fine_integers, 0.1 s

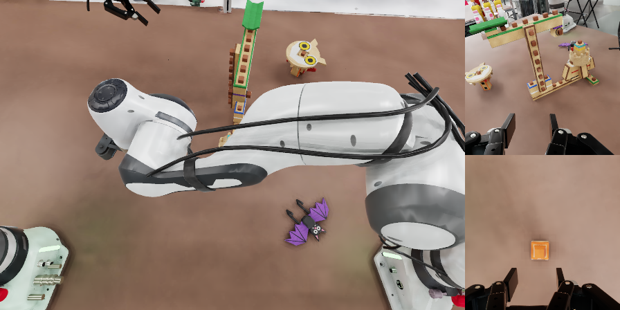R 245 191 84, -1 -2 -100, 95 -30 0, 53. L 615 222 277, -40 -75 -52, -82 55 -16, 46. Camera 5 1 790, 37 -2 -93, 2 -100 3
24456,19101,8391,25242,18527,-312,5296,61531,22186,27679,9504,-20012,7380,4607

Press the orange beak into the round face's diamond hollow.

25140,20413,7040,25738,18055,17,5347,61531,22191,27686,9508,-20017,7372,4644
